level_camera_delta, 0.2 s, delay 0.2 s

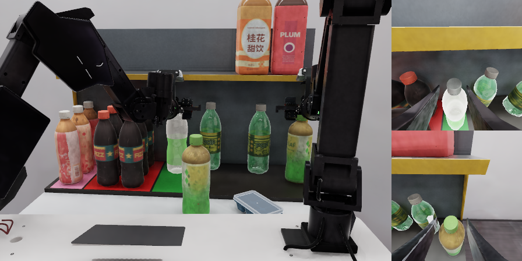R 294 182 863, 9 25 96, 100 -1 -9, 54. L -61 185 934, 15 14 98, 99 1 -16, 50. Camera 404, 0 27 96, 100 0 0

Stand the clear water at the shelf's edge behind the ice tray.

R548451467504517500501 L504503513502501499462
